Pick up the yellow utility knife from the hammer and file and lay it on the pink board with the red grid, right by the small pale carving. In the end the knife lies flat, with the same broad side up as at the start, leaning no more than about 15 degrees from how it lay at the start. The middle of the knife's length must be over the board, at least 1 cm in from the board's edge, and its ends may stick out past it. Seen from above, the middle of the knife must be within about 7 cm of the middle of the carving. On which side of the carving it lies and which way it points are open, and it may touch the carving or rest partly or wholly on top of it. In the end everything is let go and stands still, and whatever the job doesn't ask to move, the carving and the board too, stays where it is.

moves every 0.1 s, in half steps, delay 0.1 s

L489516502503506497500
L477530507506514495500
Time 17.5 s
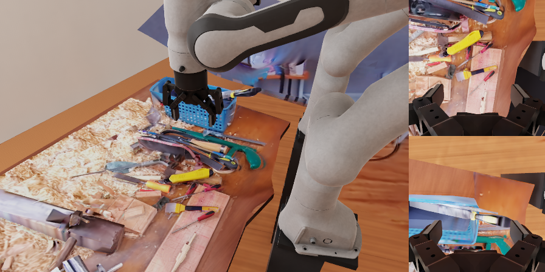C540 R531629523502600499594497466085e641540485 L492626415503600500595497469085e602540377

L462556512512524489494
L451578517517532485494
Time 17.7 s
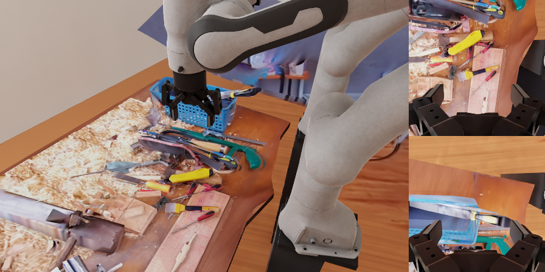C540 R531629523502600499594497466085e641540485 L490627415503600501594498465083e600539377

L452580518515530484500
L449586521517534483500
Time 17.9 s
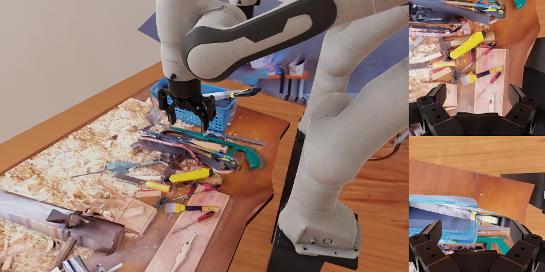C540 R531629523502600499594497466085e641540485 L487633416506600505590497457079e594537378

L445586525518536481500
L453568522515532484500
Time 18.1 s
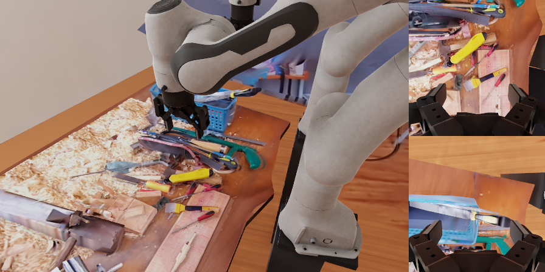C540 R531629523502600499594497466085e641540485 L485638417510599508587496450079e587535379

L450574522517534483494
L450578525518538481494
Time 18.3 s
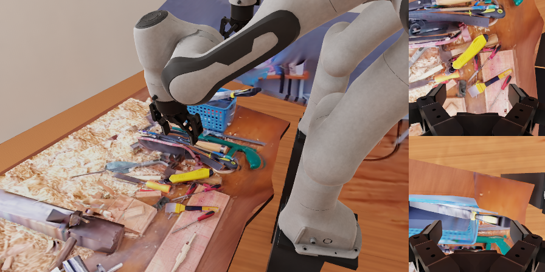C540 R531629523502600499594497466085e641540485 L482643418514598511582495443077e579533380

L449586526521544482492
L449594524523546480500
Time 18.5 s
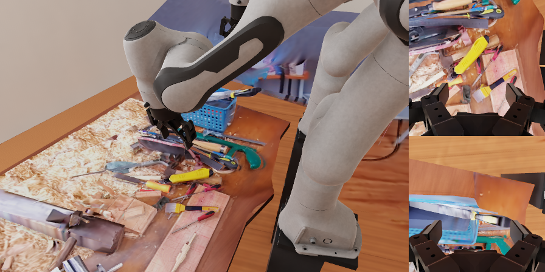C540 R531629523502600499594497466085e641540485 L480647419519597515576495435072e571533383

L453596522521548479494
L456594523521548479500
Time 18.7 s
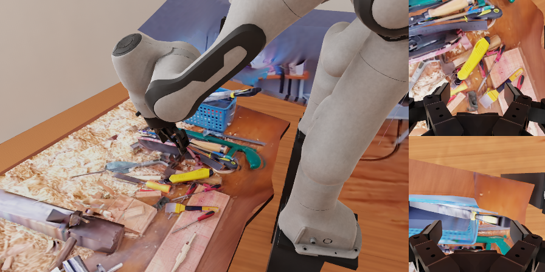C540 R531629523502600499594497466085e641540485 L478652420523596517570496429068e565532385

L463590522521548479495
L472586522521548479500
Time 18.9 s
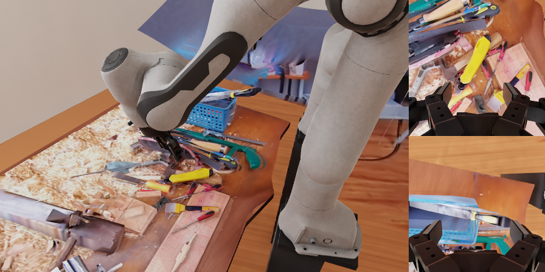C540 R531629523502600499594497466085e641540485 L475659422530593519559498419065e554534390

L480580520523550477495
L487574519523548477500
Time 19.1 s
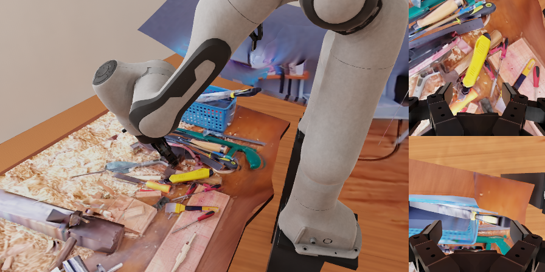C540 R531629523502600499594497466085e641540485 L474664423534592520551499414063e548535393

L491554514517536483500
L494550511517532483500
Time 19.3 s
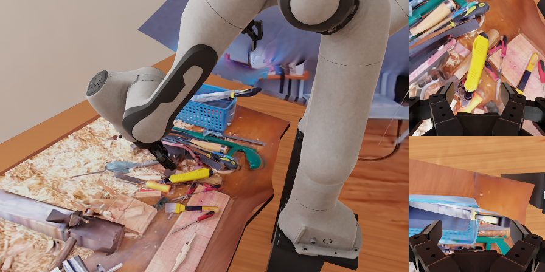C540 R531629523502600499594497466085e641540485 L473668424540589520541501409060e541538396

L499542511515530484500
L502540511518530484500
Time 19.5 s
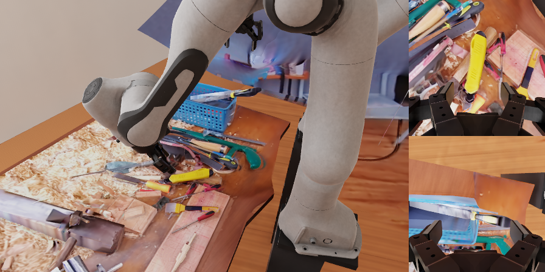C540 R531629523502600499594497466085e641540485 L473672424545587519532503405060e536540399

L501530510512522487500
L501528510509514489494
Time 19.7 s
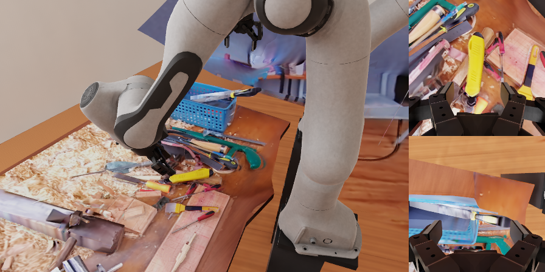C540 R531629523502600499594497466085e641540485 L474674425549585518526505404060e533541400

L504526510508510491494
L506524510509508492500
